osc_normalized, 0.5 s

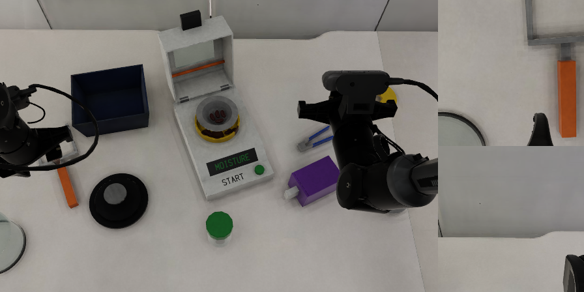R 424 -179 183, 97 2 -23, 2 -100 1, 0. L 308 314 97, 13 4 -99, 40 -92 1, 47. Camera 3 7 713, 49 1 -87, 1 -100 0

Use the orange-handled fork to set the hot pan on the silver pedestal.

[0.000, -0.001, 0.015, 0.005, -0.009, 0.001, 1.00, 0.057, -0.031, -0.097, 0.001, 0.016, 0.059, 0.05]
